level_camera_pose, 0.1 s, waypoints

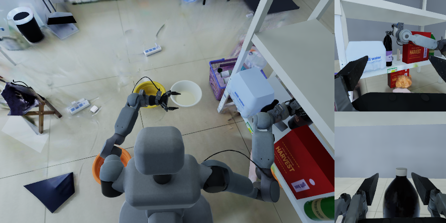R 778 923 596, 94 -16 31, 31 0 -95, 60. L 67 1027 672, 96 -21 -16, -17 0 -99, 101. Camera 1618, -1 86 50, 100 1 0
R695731399594484531531500405060 L517757418596479484483500401101

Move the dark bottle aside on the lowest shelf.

R686729399592485535536501407061 L517757418597479485484500401101
